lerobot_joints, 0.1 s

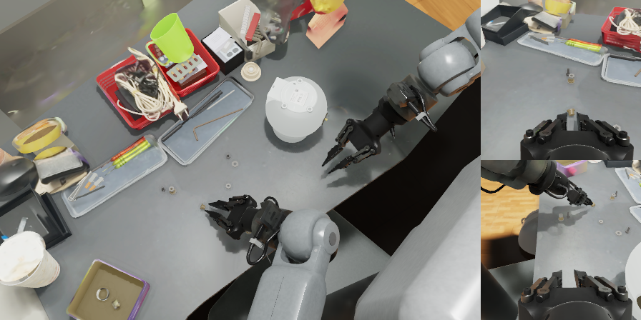R joints 44 12 -136 119 42 7 -10, 254 -152 77, 18 68 -71, 97 -26 0, 21. L joints 51 -63 38 -105 -58 3 -81, 393 80 26, 74 19 -64, 25 -97 0, 17. Camera 169 229 973, 25 -27 -93, -74 -67 0
{"right_j1.pos": 44.4, "right_j2.pos": 11.8, "right_j3.pos": -136.2, "right_j4.pos": 119.3, "right_j5.pos": 41.5, "right_j6.pos": 7.3, "right_j7.pos": -9.9, "right_grip.pos": 24, "left_j1.pos": 50.6, "left_j2.pos": -62.8, "left_j3.pos": 38.2, "left_j4.pos": -104.8, "left_j5.pos": -58.5, "left_j6.pos": 2.5, "left_j7.pos": -81.0, "left_grip.pos": 19}

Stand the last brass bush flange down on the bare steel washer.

{"right_j1.pos": 44.4, "right_j2.pos": 11.8, "right_j3.pos": -136.2, "right_j4.pos": 119.3, "right_j5.pos": 41.5, "right_j6.pos": 7.3, "right_j7.pos": -9.9, "right_grip.pos": 24, "left_j1.pos": 50.6, "left_j2.pos": -62.9, "left_j3.pos": 37.9, "left_j4.pos": -104.6, "left_j5.pos": -58.4, "left_j6.pos": 2.6, "left_j7.pos": -80.7, "left_grip.pos": 20}
